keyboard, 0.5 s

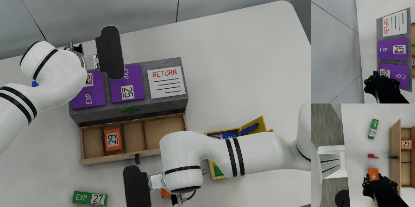R 41 853 85, 0 100 0, -19 0 98, 40. L -174 741 365, -6 88 46, 13 47 -88, 0. Camera 900, 0 94 33, 100 0 0

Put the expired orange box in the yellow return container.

R> r24 w1 x5
